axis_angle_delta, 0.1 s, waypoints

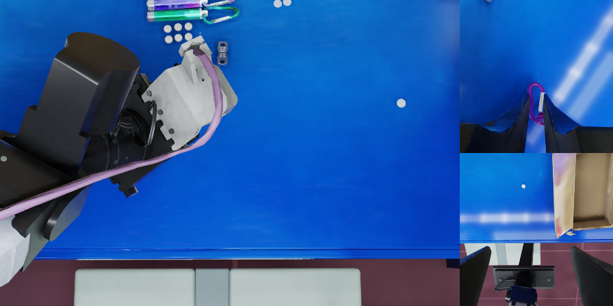R 276 -278 299, 47 1 -88, -3 -100 -2, 87. L 267 39 49, 31 -54 -78, -86 -51 1, 14. Camera 154 -4 706, 15 -5 -99, 0 -100 5

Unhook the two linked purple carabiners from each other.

right position: 0.0 0.0 0.0
left position: 0.3 -0.2 1.0; rotation: -0.77 -0.62 0.16 2.3; gripper: 0.0
